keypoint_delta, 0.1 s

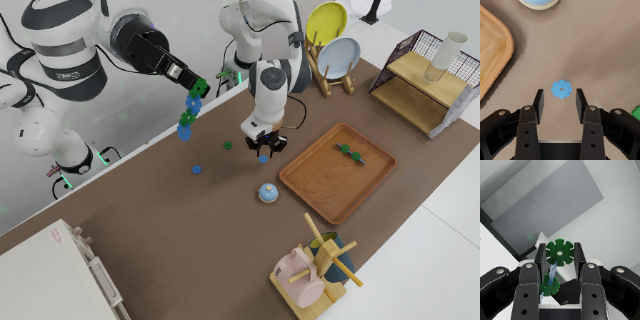R -68 322 346, 69 -6 -73, -46 -81 -36, 32. L 82 905 629, -1 100 -1, -99 -1 12, 42. Camera 957, 0 83 55, 100 1 0

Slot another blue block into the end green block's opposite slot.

R492500503489474492517528513 L498520511506500502497500501
